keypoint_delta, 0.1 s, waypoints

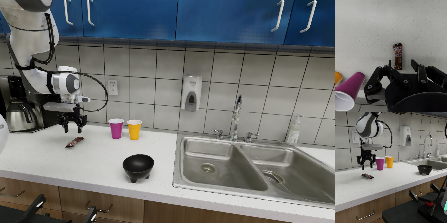R -506 314 697, -1 100 -2, -100 -1 -4, 68. Camera 390, 1 23 97, 100 -7 0

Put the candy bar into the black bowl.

R496500507508500500499502502
